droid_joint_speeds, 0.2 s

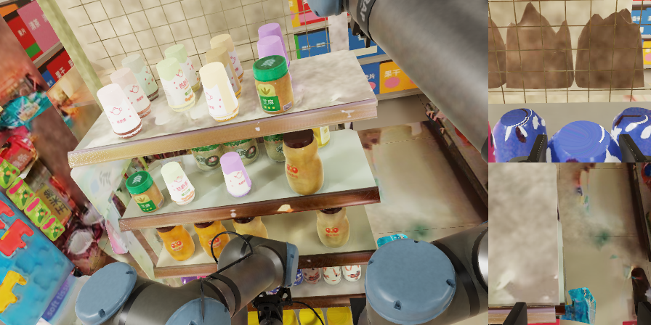R joints -72 -55 -112 -78 82 15, 378 -309 937, 47 -1 -88, 0 -100 2, 88. L joints -109 -221 -75 103 110 -5, 377 78 104, 98 2 -19, 2 -100 0, 61. Camera -287 -150 1231, 75 22 -62, 8 -97 -24

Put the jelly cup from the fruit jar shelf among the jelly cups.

[0.00, 0.00, 0.00, 0.00, 0.00, 0.00, 0.00, 0.09, 0.05, -0.05, -0.11, -0.10, -0.03, 0.76]
